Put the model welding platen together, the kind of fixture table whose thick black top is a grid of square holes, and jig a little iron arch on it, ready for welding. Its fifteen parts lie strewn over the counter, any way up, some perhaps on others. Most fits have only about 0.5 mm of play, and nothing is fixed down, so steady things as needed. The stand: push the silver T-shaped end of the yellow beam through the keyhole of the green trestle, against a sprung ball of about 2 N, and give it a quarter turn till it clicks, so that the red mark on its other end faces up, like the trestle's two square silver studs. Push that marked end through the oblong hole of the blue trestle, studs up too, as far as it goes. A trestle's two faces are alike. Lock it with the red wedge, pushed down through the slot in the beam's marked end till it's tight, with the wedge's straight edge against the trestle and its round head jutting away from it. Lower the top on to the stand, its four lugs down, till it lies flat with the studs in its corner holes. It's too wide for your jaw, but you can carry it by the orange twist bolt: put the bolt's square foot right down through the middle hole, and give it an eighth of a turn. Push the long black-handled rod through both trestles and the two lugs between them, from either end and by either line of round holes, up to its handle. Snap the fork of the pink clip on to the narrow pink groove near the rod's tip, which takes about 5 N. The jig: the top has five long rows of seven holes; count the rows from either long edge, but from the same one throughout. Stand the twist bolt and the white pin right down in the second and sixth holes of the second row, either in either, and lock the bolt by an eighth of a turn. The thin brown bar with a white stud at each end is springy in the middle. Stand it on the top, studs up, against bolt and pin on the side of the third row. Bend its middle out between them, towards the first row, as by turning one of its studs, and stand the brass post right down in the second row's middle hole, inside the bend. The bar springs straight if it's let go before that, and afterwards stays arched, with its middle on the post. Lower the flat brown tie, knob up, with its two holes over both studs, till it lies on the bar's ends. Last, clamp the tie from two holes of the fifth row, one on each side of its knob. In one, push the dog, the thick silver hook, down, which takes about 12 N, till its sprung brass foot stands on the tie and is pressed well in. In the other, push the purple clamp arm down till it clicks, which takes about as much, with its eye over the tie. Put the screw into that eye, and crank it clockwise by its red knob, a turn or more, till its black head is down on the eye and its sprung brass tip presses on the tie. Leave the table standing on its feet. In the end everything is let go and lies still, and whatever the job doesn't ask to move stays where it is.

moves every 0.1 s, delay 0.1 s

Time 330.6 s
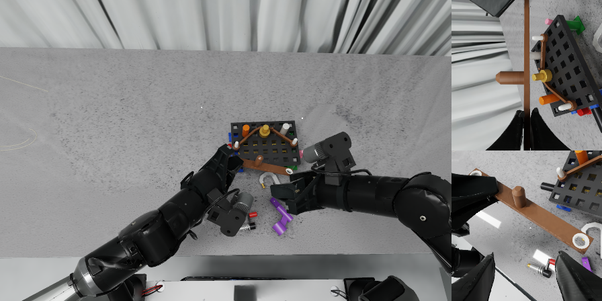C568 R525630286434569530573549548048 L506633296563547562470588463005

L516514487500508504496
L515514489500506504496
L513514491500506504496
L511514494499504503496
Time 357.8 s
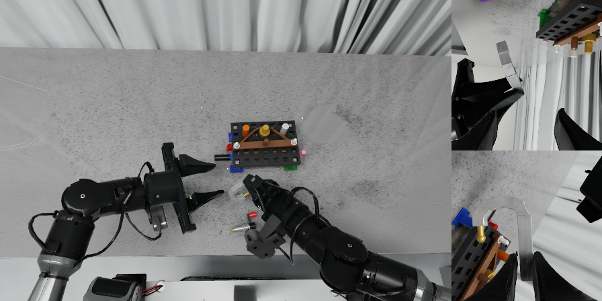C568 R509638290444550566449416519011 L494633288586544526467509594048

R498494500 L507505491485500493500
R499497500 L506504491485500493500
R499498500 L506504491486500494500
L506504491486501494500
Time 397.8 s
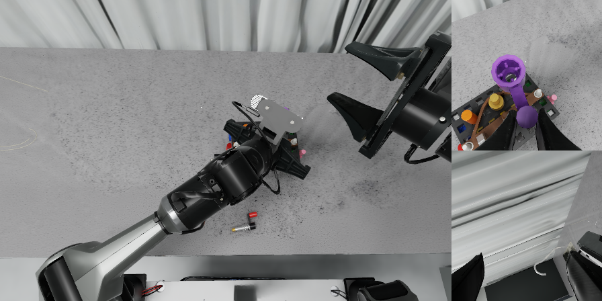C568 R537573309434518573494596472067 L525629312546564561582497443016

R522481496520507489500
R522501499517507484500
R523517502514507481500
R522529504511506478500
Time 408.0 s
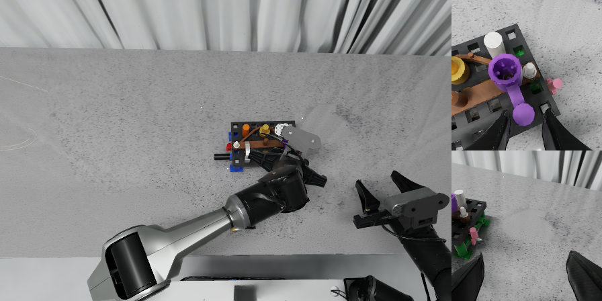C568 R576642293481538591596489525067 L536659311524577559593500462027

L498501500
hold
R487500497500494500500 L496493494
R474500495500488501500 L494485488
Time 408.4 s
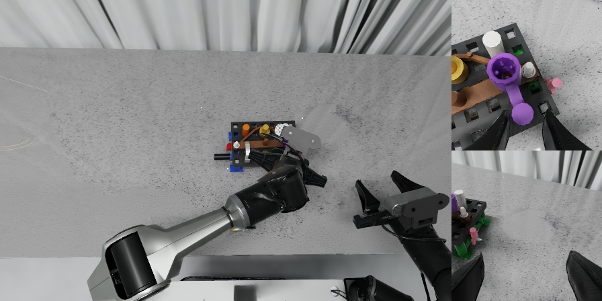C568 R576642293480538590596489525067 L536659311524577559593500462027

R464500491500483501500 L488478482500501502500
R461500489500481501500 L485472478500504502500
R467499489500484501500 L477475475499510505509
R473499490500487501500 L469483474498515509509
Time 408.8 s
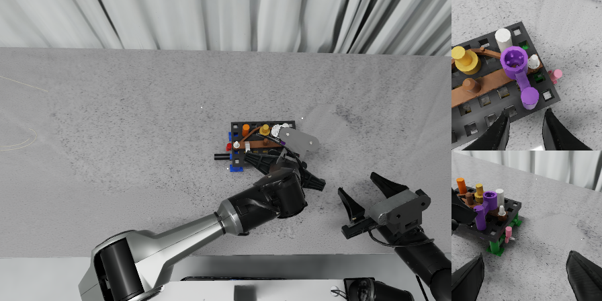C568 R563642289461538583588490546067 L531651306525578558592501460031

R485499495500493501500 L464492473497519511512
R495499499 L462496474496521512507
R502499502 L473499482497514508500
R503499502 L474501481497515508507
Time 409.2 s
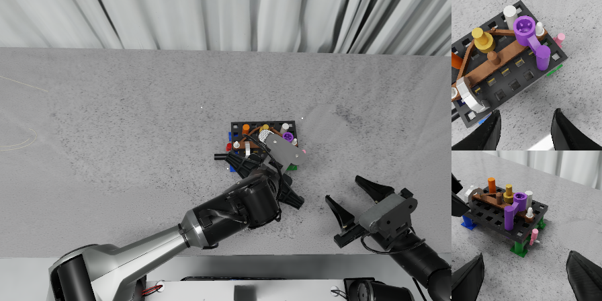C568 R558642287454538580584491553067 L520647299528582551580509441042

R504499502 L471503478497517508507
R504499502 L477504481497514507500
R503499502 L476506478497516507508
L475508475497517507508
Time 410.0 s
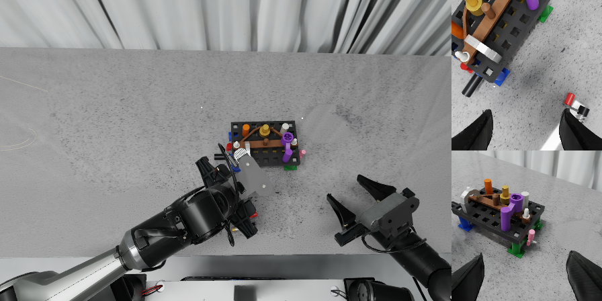C568 R559641288455538581585491552067 L504648286532586539554517417056

L501537465494519507500
L507535468494517505500
L508532472495514504500
L507528476495511503500
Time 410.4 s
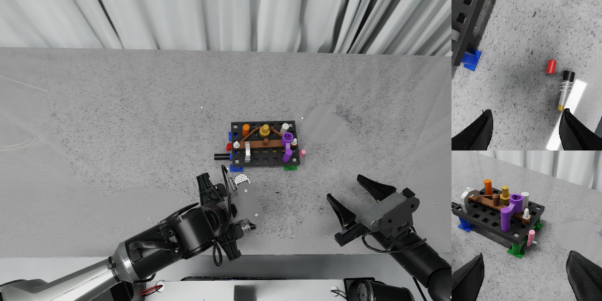C568 R559641288455538581585491552067 L502657277532590530536518408056

L506524479495509503500
L505521482495507503500
L505519484495506502500
L505517485496505502500
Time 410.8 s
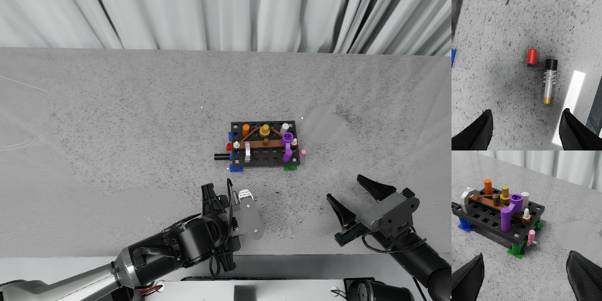C568 R559641288455538581585491552067 L502662273532591526527518405056

L505514488496503501500
L505514488496503502500
L504514489496503502500
L503515487496503502500
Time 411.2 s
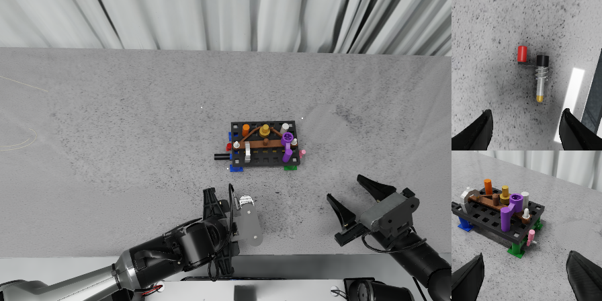C568 R559641288455538581585491552067 L502663271532591525524517404056

L503515488495503502500
L503513490496502502500
L504511492496501501500
L504510492496500501500
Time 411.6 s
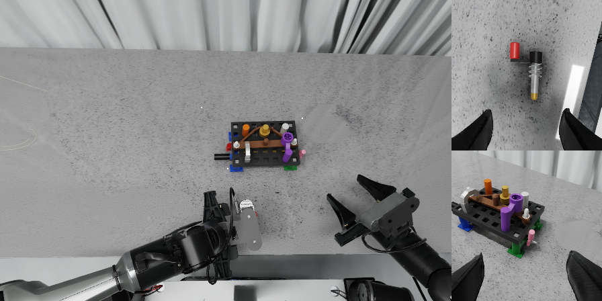C568 R559641288455538581585491552067 L501665269532592524521517404056

L504510493496500501500
L504509493496500501500
L504509493496500501500
L503509494496500501500
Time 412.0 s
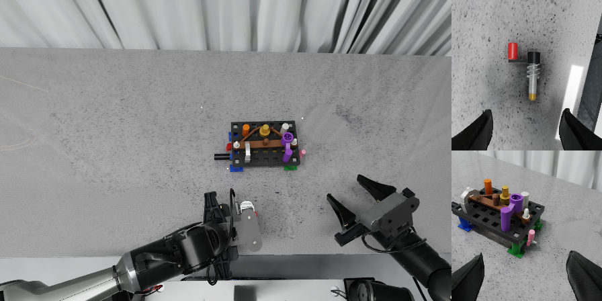C568 R559641288455538581585491552067 L502665269532592523521516404056

L502507496497500501500
L501505498
L501503500
L500501500
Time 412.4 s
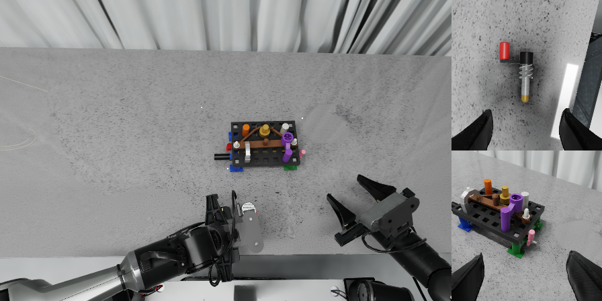C568 R559641288455538581585491552067 L502667268531593520521514403056

hold
hold
hold
L501506502500500500485
L503512504500501499485
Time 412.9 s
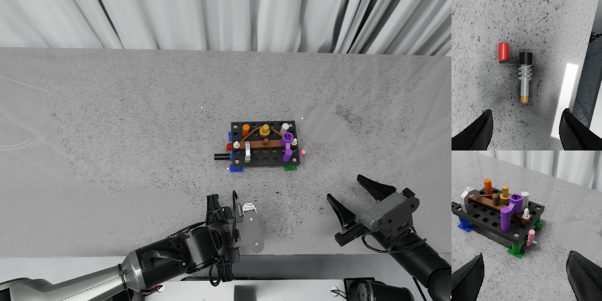C568 R559641288455538581585491552067 L502667268531593520521514403050

L505517505500502498474
L506518506501502498481
L505512505501501498490
L504510505500500498492
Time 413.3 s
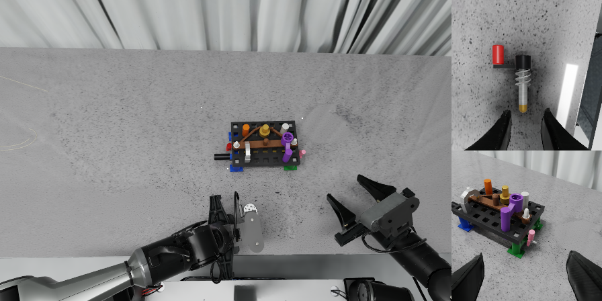C568 R559641288455538581585491552067 L504673268533592519518514403024

L504509505500500499493
L504509505
L503506504
L503506503
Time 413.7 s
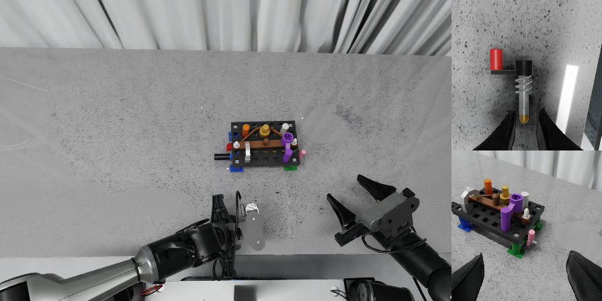C568 R559641288455538581585491552067 L505676269533592519517514402018

L503506503
L503507503
L502504503
L502503503
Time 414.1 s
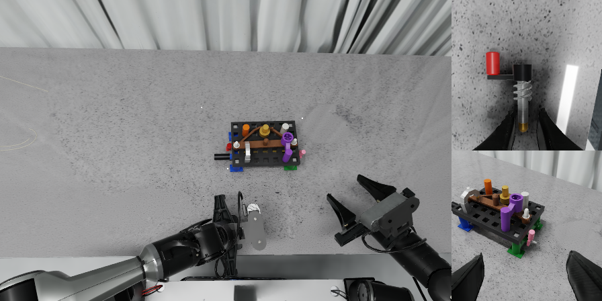C568 R559641288455538581585491552067 L506678270533592519517514402018

L501502503
L501501503
L500500502
L500499502
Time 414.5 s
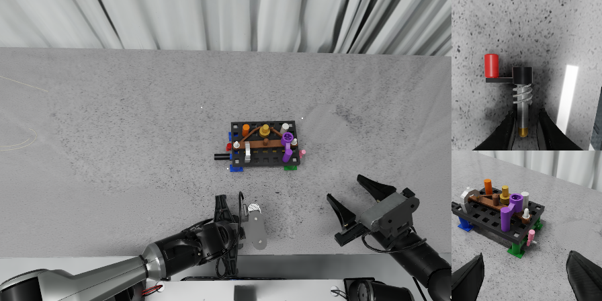C568 R559641288455538581585491552067 L506679270533592519517514402018

L500499502
L500499502
hold
hold
hold
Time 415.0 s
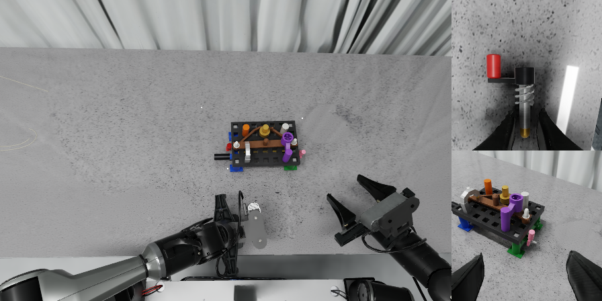C568 R559641288455538581585491552067 L506679270534592519518514403018

hold
R496496504496500505500 L500500500500500499483
R492491507492501510500 L500500500500500499483
R488487511488501515500 L500486500500499499493
R485485513487502518500 L500472500500499500493
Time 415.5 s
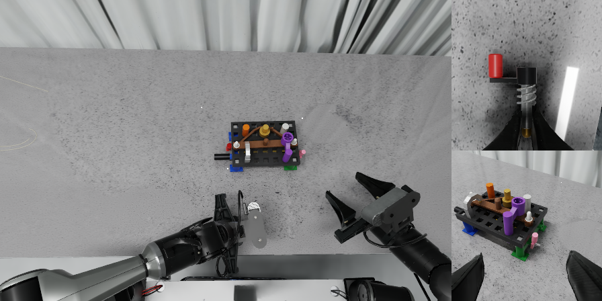C568 R556639290452539578585502552067 L506679270534592519518513403008

R483486514486502518500 L500459503499499499493
R481486515485503518500 L500453507499498497493
R480487514485503517494 L501459518498498492493
R480487514486503516494 L502466527497498487493
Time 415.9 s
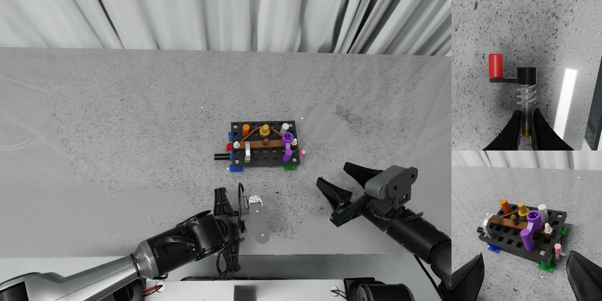C568 R550635295445541572583528548065 L507667273536591519521512403008

R486490510490502511500 L503477524497499488493
R487491508491502510500 L503478526500499487493
R486492507492501509500 L504476531502498485493
R484491508491501510500 L505474538504497482493
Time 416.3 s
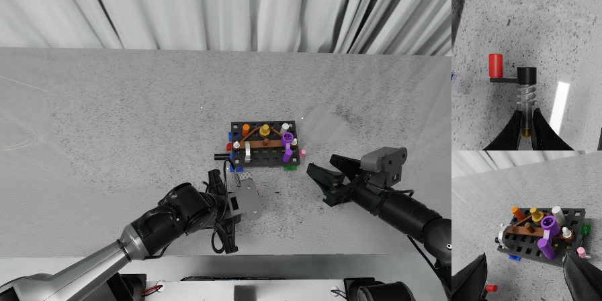C568 R545634299441544567579546540062 L506662282546587517525506403008

R480489508490502510495 L508468540507498480493
R477488508489502511495 L511465539509500479493
R481489506491502510500 L511468531509500483493
R479490506491502510500 L514466528511502483493
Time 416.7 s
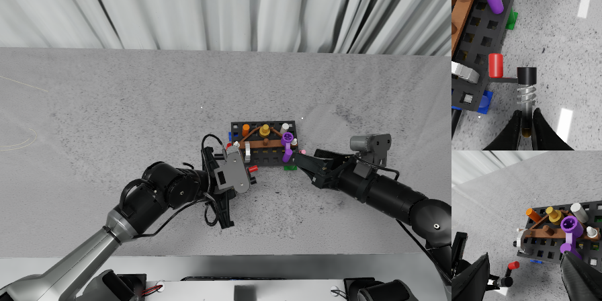C568 R537632303436546562573561531057 L506655294560576523527508404008

R479490506491502509500 L516465525511502483493
R480489505492502509500 L516466523511502484493
R484490502494502507495 L513467521510501485493
R487490501496502505495 L510470518509500487493
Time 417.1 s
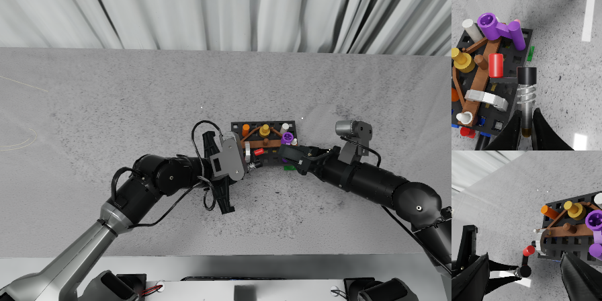C568 R530632306433547557567572520055 L509649301570565528525514404008

R490489500498501504500 L509472516508499488493
R493489500499501503500 L508474514507499490493
R495489499500501503500 L508475512505499490493
R496488498 L507477510504499491493
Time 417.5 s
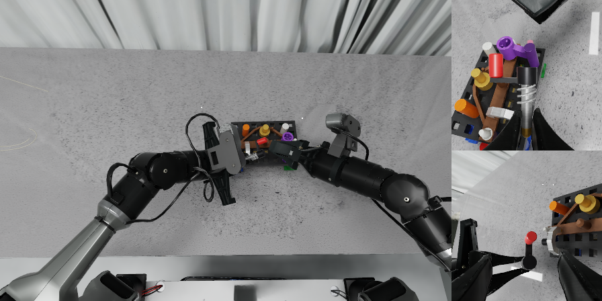C568 R525632307431548554564576513053 L510645305574559532526519405008

R499488498503500501500 L507480507503499492493
R500488498503500501500 L506480507503499493493
R499488498503500501500 L506480508504499493493
R498489497502500502500 L505479509504499492493
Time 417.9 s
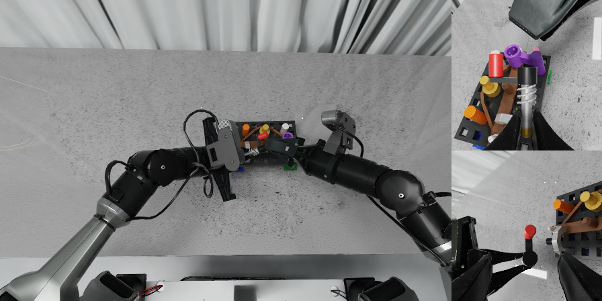C568 R524632307431549553563577511053 L510643306576556533526521406008

R499488496503500502500 L505480507503499492493
R501488496504500501500 L505481505502498493493
R503487496505500501500 L506483503501499494493
R503486496505500501500 L506484502501499494493
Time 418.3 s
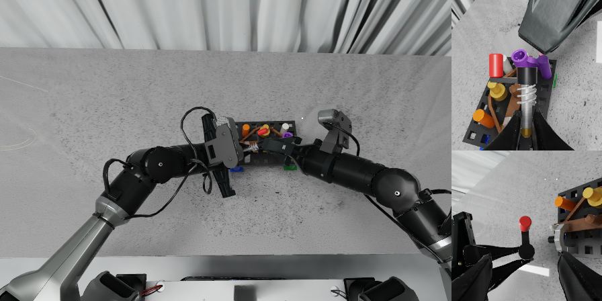C568 R522633307430549552562578509053 L510642308577554535527523406008

R504486496505500500500 L505485502501499494493
R504487496505500500500 L505485502501499494493
R503488496505500500500 L504487502501499495493
R503491497504500500500 L503491501500499497493
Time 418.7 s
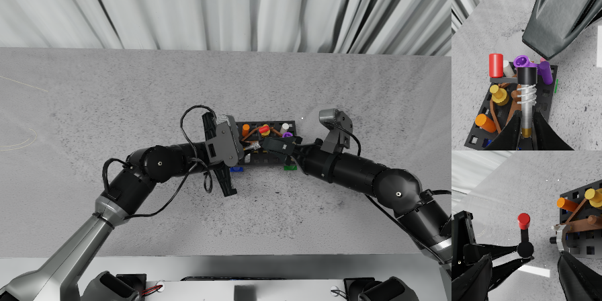C568 R523631307430548553561578511053 L511639309578551536528522407008

R502494498 L501495500
R501498500 L500498499
hold
hold
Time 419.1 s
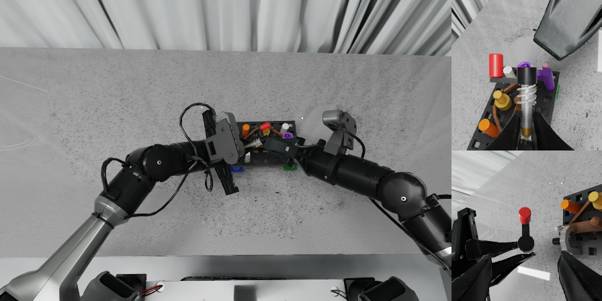C568 R523629307430547554562578512053 L511638309579550536529522407008

hold
R495503504501500500485
R491505507501500499485
R490507509501500499492
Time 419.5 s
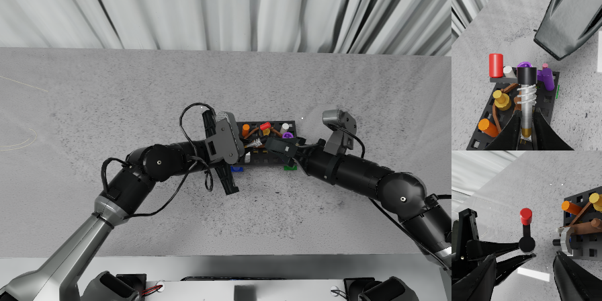C568 R522629307430546555562578514038 L511638309579550536529521407008

R490509510
R492509509
R492507508
R493506506
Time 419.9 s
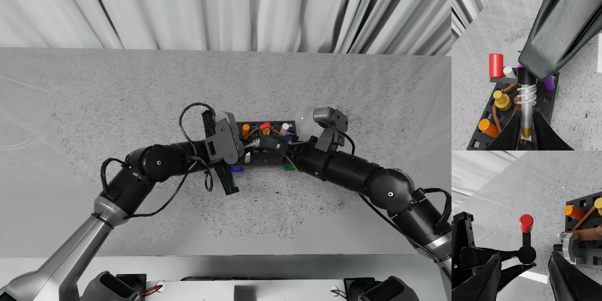C568 R520631310431546555563577514038 L511638309579550536530521407008

R493505505
R493506505
R494505505
R496504503
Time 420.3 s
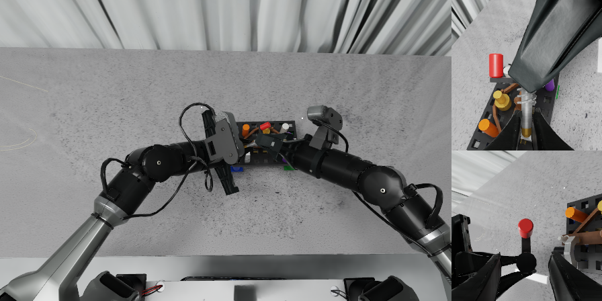C568 R518632311431546555563577514038 L511638309579550536530521407008

R498502502
R498501501499500501463
R498502501499500500463
R499502501499500500478
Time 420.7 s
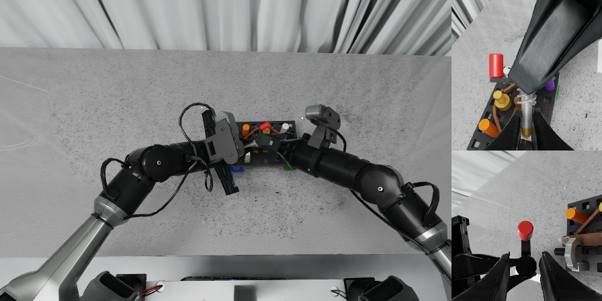C568 R518632311431546555562577514015 L511638309579550536530521407008

R499502501499500500486
R499502501499500500486
R500502500499500500486
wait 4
L501500499500501500514
L501500499500501500514
L501500499501501500511
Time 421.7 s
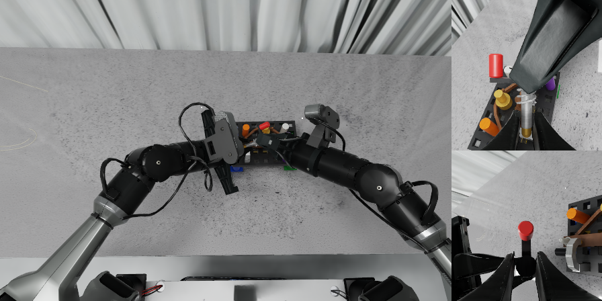C568 R517633312431547555563577514015 L511638309579550536529521407020

hold
hold
hold
hold
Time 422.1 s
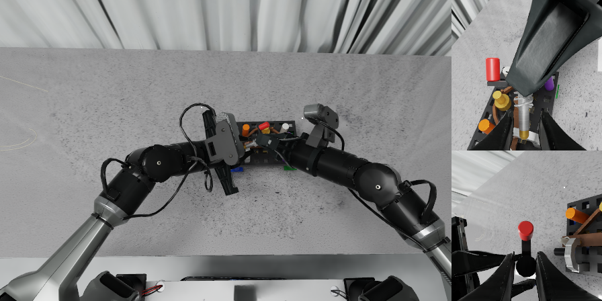C568 R517633312431547555563577514015 L511638309579550536529522407021

L492495497
L485491494
L474488490499498499500
L466489489498497499500
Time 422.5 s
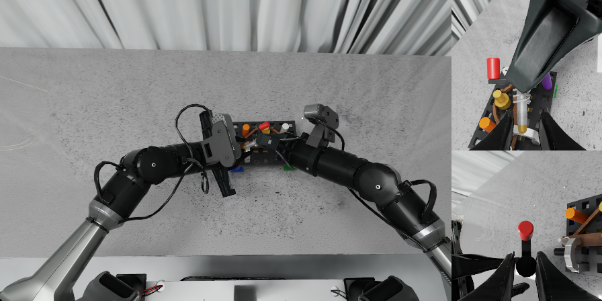C568 R517633312431547555563577514015 L508635307579549536529522407021

R498497499502497497490 L461495489497494498512
R497494499504494493490 L459500489496491497512
R496492499505493491490 L463504490495491497507
R497493501505493489490 L463507489495490496513
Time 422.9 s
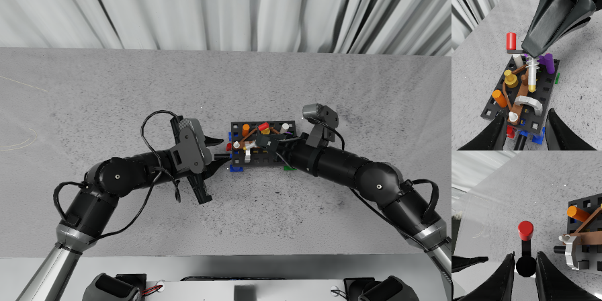C568 R517631311430549553565574518015 L494633303577548543538520410033

R498495502505493487490 L463509487495489495512
R499496502505492486490 L463511486495488494506
R502496504506493484490 L465513483495487492513
R505496506506494483490 L467515481495486491513
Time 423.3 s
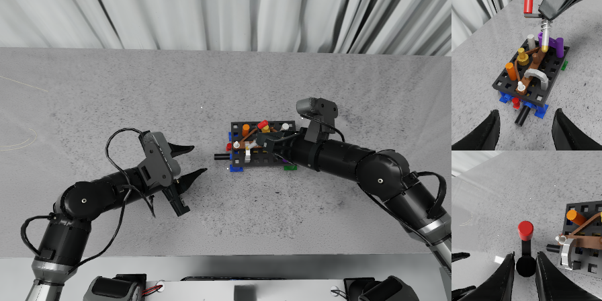C568 R517630311433556549573563527015 L481634298572545553552516416050

R505497507506496485490 L474514483495488492507
R509500511507497483490 L478516484495488491511
R513502514507497480490 L480518483496488490511
R519506518508498477490 L486517487496490491509
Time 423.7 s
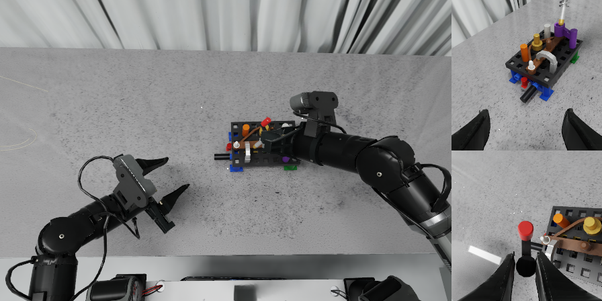C568 R520629313442566548582547533015 L471638292566540564566511426066

R522510520509499476490 L492514491496494492500
R524511522509500476490 L498508497496498494500
R523509522509501477490 L501506500496500494500
R517505518508501483490 L502505502496501495500
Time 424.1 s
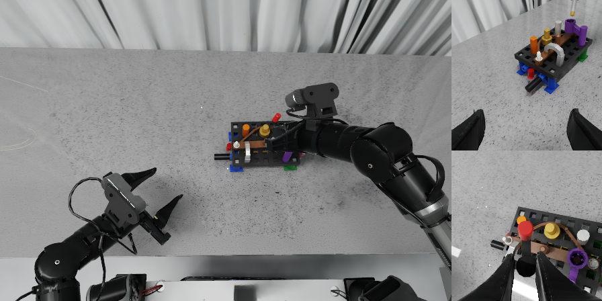C568 R528633317459576551590523537015 L468640289562537569571511431070

R515503516507501486490 L503505503495501495500
R513502515507500488490 L503504503495501495500
R512502514507500488490 L502504503495501495500
R510501512506500490490 L502504503495501496500
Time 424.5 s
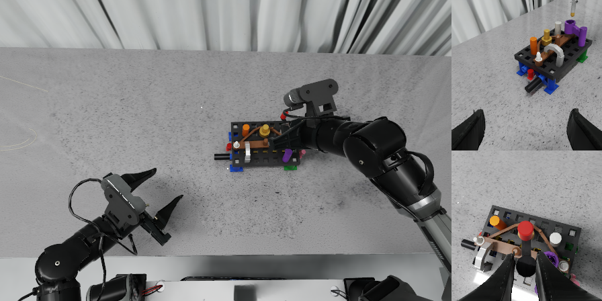C568 R532636320469579554592511537015 L469640289563536569571509430070

R507501510506500492490 L502504502496501497500
R505502509505500494490 L501502501
R505504509505500495490 L500501501
R504506509505500495490
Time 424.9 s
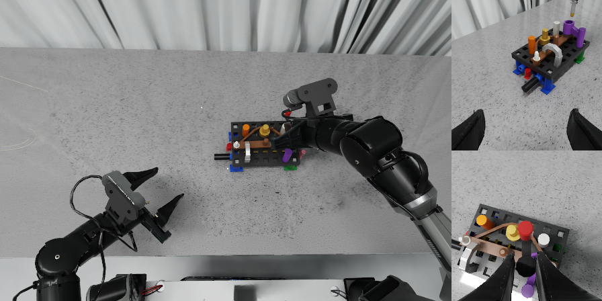C568 R534637321473579554593506537015 L469641289564537567571505430070

R503506508505500496490
R502504508505500497490
R501501508505500497490
R501499508505500497490
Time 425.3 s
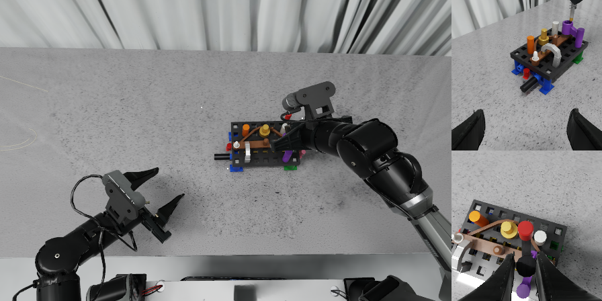C568 R534640321474580554593505537015 L469641289564537567571504430070

R501497508505500498490
R501497508505500498490
R501497508505499498490
R501497508505499498490
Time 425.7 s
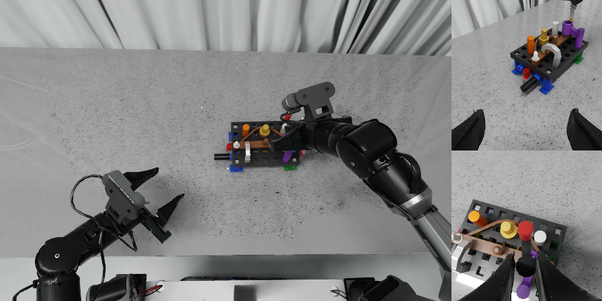C568 R534639321474580555593504537015 L469641289564537567571504430070

R501498506504500498490
R501500504503500498490
R501500502
hold
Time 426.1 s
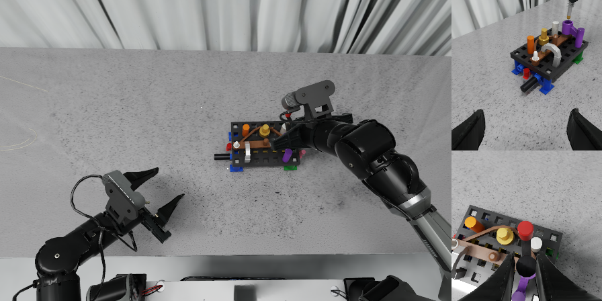C568 R535639323476578558593501537015 L469641289564537567571504429070

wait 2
R500502500
R500504500499500499490
R500507500
R499508499
